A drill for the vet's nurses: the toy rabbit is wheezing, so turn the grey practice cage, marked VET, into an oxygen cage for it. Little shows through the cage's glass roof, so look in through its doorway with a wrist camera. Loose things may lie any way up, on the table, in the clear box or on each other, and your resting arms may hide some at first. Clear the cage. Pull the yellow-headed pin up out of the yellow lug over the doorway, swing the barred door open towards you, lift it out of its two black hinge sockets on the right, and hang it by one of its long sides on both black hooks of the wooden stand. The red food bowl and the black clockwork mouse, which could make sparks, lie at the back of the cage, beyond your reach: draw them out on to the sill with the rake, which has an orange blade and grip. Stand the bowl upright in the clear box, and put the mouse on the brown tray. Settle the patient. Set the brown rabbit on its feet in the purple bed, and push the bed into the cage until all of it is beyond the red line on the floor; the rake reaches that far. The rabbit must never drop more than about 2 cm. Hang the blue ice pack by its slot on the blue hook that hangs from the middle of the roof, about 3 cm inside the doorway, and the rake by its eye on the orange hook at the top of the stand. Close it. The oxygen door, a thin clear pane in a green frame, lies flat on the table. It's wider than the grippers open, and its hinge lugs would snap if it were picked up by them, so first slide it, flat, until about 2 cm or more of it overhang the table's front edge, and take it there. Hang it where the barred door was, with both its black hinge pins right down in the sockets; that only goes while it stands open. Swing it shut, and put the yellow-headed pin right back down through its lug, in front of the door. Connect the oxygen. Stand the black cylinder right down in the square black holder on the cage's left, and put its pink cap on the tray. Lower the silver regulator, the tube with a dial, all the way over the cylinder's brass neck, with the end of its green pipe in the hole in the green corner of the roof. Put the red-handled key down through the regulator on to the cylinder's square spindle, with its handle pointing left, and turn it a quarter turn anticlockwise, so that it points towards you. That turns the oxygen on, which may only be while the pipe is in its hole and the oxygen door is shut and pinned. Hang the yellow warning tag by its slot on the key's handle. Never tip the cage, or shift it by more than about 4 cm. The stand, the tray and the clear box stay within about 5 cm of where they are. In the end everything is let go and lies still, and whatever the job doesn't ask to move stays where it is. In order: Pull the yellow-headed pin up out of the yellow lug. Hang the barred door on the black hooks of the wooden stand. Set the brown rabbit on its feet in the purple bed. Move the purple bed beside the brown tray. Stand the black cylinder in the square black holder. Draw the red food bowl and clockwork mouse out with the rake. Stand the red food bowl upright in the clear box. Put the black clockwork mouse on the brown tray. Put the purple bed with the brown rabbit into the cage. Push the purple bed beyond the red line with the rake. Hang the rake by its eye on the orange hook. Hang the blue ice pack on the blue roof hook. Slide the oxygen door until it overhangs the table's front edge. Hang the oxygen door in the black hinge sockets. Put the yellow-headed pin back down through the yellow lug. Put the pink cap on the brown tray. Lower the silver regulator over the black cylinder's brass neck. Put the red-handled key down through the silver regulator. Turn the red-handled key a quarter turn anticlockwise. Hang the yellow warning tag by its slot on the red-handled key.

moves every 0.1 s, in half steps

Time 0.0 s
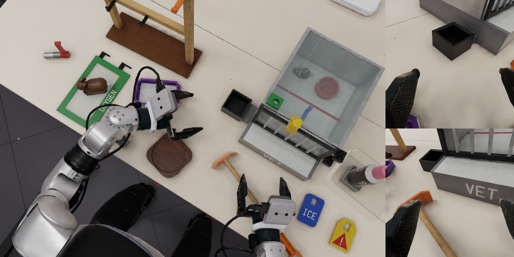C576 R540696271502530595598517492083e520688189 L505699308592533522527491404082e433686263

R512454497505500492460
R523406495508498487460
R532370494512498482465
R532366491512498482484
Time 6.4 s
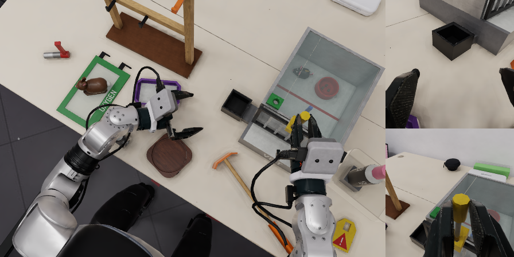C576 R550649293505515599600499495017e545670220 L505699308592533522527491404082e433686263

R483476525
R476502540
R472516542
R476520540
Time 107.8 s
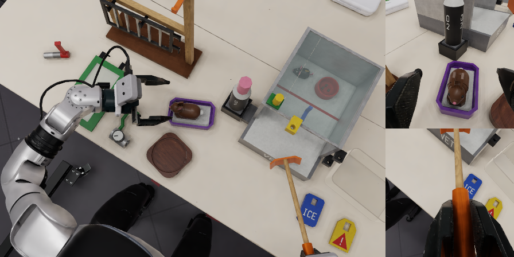C576 R554670235503572569598484513017e537648169 L490686310596526509510500400077e418674269

R525540534518512517490
R527536535520512516490
R528536539523512516490
R518528524512508511490
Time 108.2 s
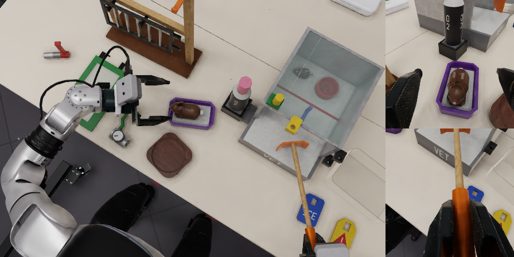C576 R557675242500564577599492506017e538653170 L490686310596526509510500400077e418674269

R518524520510506508490
R516520518509506506490
R519518518512508507490
R517516515509508506490
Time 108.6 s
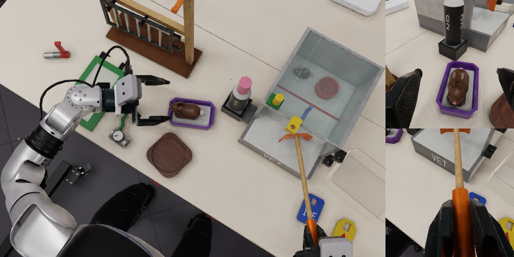C576 R558678245500559581600496503017e538655171 L490686310596526509510500400077e418674269

R515514512508506505490
R515514512507504503490
R514514510507504503490
R515512512507506500490
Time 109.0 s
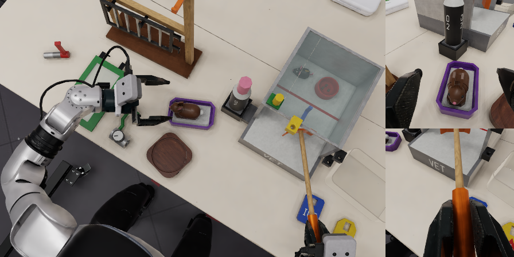C576 R560680247499555584600500501017e539657172 L490686310596526509510500400077e418674269

R513510508506506501490
R510506505
R510504501
R507502500
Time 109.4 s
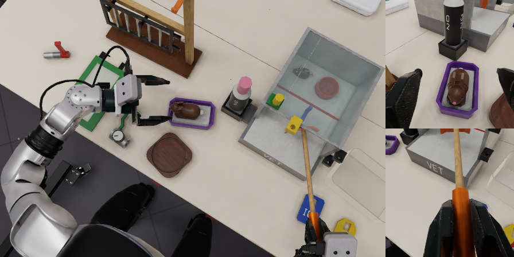C576 R560680248500553585600501500017e539659172 L490686310596526509510500400077e418674269

R507502500
R506502498
R506502498
R507500500
R507500500
R506502498
R506502498
R506502498
R506502498
R506502498
R506502498
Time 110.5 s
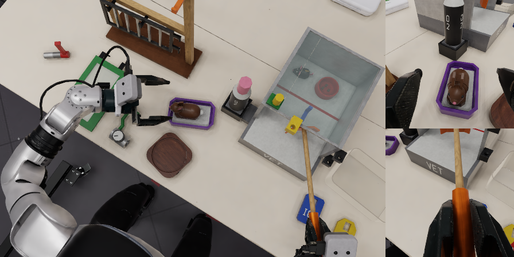C576 R561680248500553585600501499017e538659172 L490686310596526509510500400077e418674269

R506502498
R504502499
hold
hold
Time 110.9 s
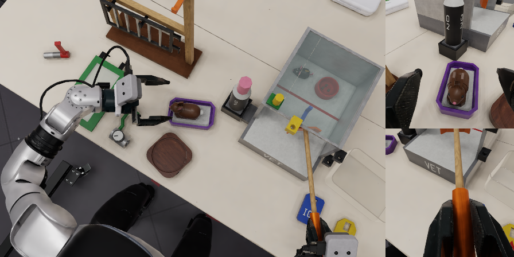C576 R561681248501553585600500499017e539659173 L490686310596526509510500400077e418674269

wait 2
R498502530499512498490
R493502559499526498490
R485508553499520503490
R481518548494522506490
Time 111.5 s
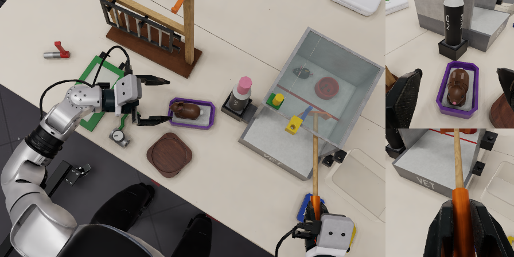C576 R562680257513551585599497486017e542662179 L490686310596526509510500400077e418674269

R488518558496528505490
R481514555496522505490
R482526543494518506490
R488526537495518503490
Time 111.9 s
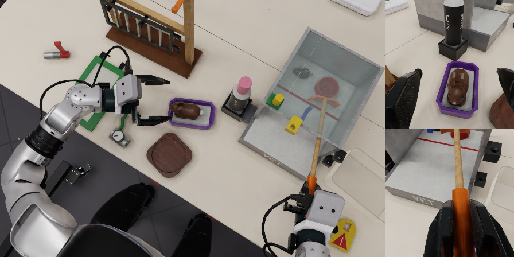C576 R561681267525551583596498472017e546666188 L490686310596526509510500400077e418674269

R489518545499518503490
R492518546498518501490
R492518546500516500490
R492516546502516499490
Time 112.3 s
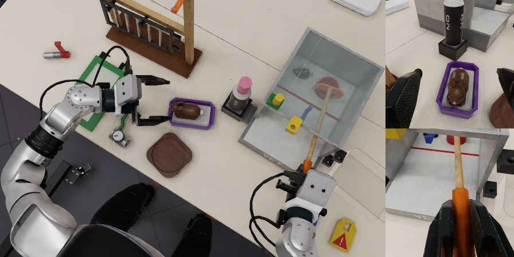C576 R560683274533550580593499463017e546670197 L490686310596526509510500400077e418674269

R495512547503516498490
R498510549504518495490
R498508544502516496490
R499506542502514496490
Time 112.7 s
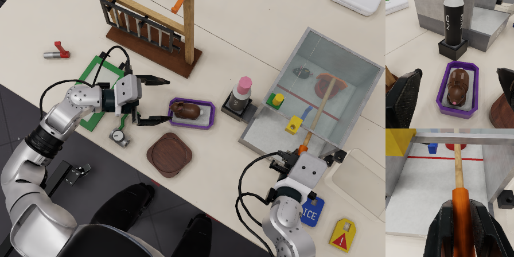C576 R559685283542549577588501452017e544675207 L490686310596526509510500400077e418674269

R499504539504514495490
R499502542504512495490
R497498528504508495490
R498494516
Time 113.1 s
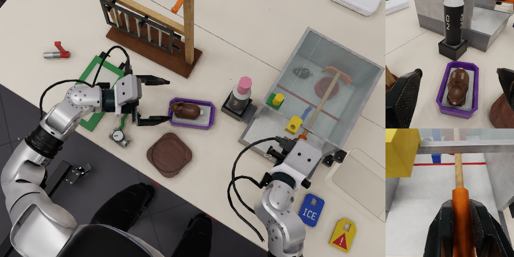C576 R559687288548547574584500446017e542677213 L490686310596526509510500400077e418674269

R497502507
R494514506
R493522507
R494522509
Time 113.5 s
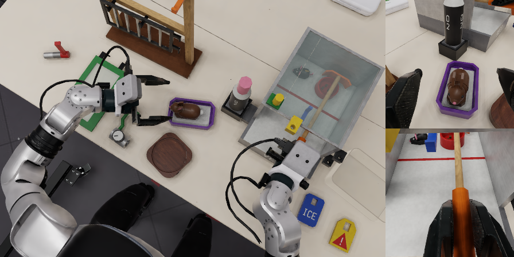C576 R560691288549547573583500445017e541678212 L490686310596526509510500400077e418674269

R494508509
R493500507
R488494493497494499490
R485490481496490501490
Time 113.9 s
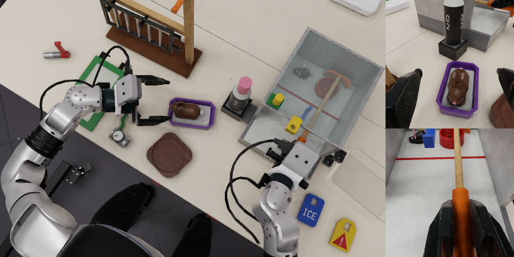C576 R560692288549546574583499445017e540678211 L490686310596526509510500400077e418674269

R480484463493486504490
R477480453492484505490
R477478443492480505490e510488457
R479480439492476505490e511484447
